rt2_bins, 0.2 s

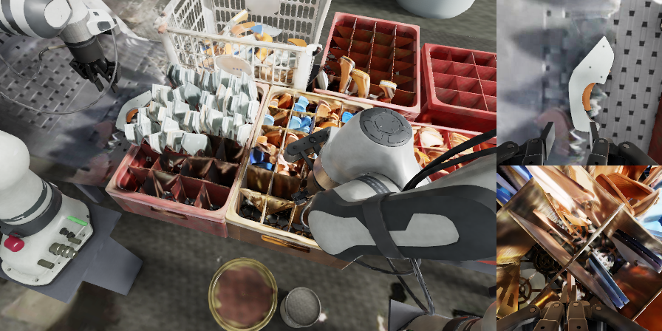R 231 -131 92, 14 14 -98, 71 -71 0, 4. L 389 523 132, 0 0 -100, 15 -99 0, 43. Camera -98 -78 718, 51 16 -85, 30 -95 0

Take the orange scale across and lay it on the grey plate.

0 128 128 129 128 128 127 254 128 128 128 128 128 128 128
